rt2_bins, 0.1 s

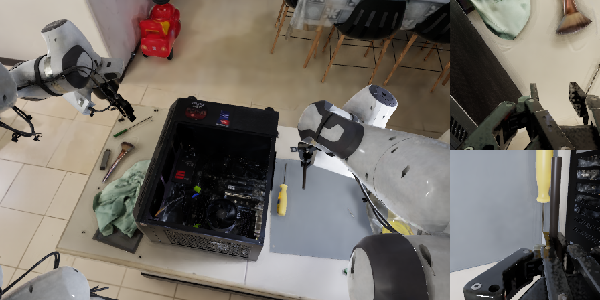R 541 -225 158, 0 26 -97, 0 97 26, 10. L 602 370 179, 0 -27 -96, 50 83 -23, 40. Camera 56 -62 966, 51 10 -85, 19 -98 0

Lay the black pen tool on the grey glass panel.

0 127 122 121 123 128 128 254 129 135 122 133 128 124 125
